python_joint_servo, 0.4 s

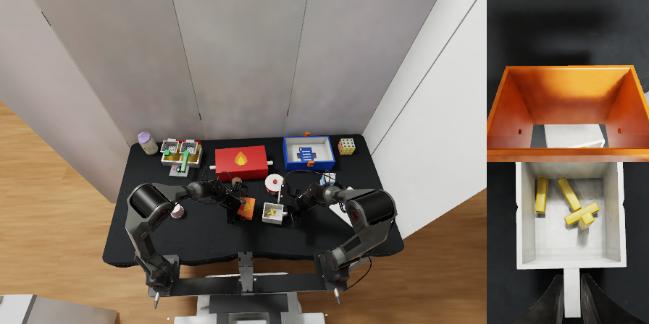R joints 18 90 -28 40 28 -95, 197 -167 48, 5 35 -93, 98 -20 -3, 10. L joints -44 104 -50 -45 24 -79, 223 7 74, 6 -48 -88, 96 -21 18, 76. Camera -199 -4 1042, 55 1 -83, -3 -100 -3
right.servo_j([0.316, 1.572, -0.487, 0.698, 0.488, -1.654])
right.gripper.move(0.010)
left.servo_j([-0.764, 1.815, -0.865, -0.787, 0.420, -1.380])
left.gripper.move(0.076)

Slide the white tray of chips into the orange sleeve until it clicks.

right.servo_j([0.417, 1.663, -0.527, 0.814, 0.433, -1.787])
right.gripper.move(0.000)
left.servo_j([-0.700, 1.918, -0.867, -0.984, 0.481, -1.279])
left.gripper.move(0.035)
